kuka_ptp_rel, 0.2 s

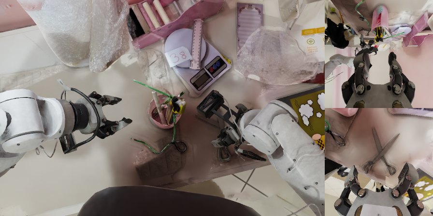R joints -53 -46 45 -107 -39 -9 82, 382 -165 66, 15 23 -96, 82 -58 -1, 120. L joints 70 -39 -71 -130 -155 18 65, 353 116 235, 30 -62 -72, 89 45 -1, 49. Camera 188 -3 1013, 23 3 -97, 12 -99 0

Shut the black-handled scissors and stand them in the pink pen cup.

R: PTP_REL {A1 1.34, A2 0.99, A3 -1.72, A4 -0.04, A5 0.69, A6 0.66, A7 -0.84}
L: PTP_REL {A1 -0.05, A2 -0.01, A3 0.00, A4 0.00, A5 -0.01, A6 -0.02, A7 0.02}
L: GRIP(49.6)
